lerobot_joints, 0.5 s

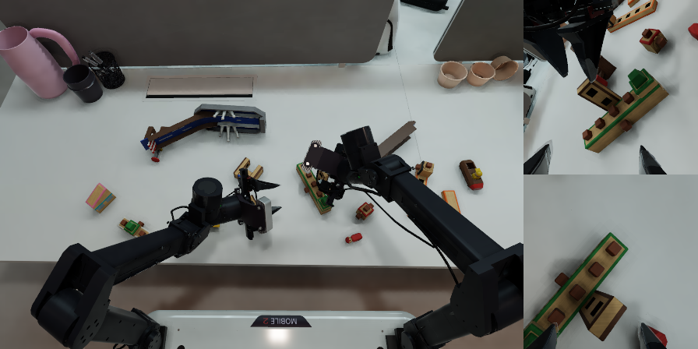R joints 22 94 72 -34 -8 -45, 389 -126 123, 43 34 -84, 87 -41 28, 54. L joints -31 89 39 30 34 62, 314 7 137, 36 -88 -31, -72 -5 -69, 56. Camera 2 7 865, 46 4 -89, 1 -100 -4
{"right_j1.pos": 22.2, "right_j2.pos": 94.4, "right_j3.pos": 72.2, "right_j4.pos": -33.6, "right_j5.pos": -7.7, "right_j6.pos": -45.2, "right_grip.pos": 62, "left_j1.pos": -31.3, "left_j2.pos": 89.3, "left_j3.pos": 38.6, "left_j4.pos": 30.2, "left_j5.pos": 34.2, "left_j6.pos": 61.7, "left_grip.pos": 64}

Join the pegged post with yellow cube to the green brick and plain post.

{"right_j1.pos": 16.5, "right_j2.pos": 110.5, "right_j3.pos": 99.0, "right_j4.pos": -60.2, "right_j5.pos": -17.1, "right_j6.pos": -72.2, "right_grip.pos": 63, "left_j1.pos": -31.2, "left_j2.pos": 100.6, "left_j3.pos": 65.2, "left_j4.pos": -10.5, "left_j5.pos": 25.9, "left_j6.pos": 82.7, "left_grip.pos": 64}
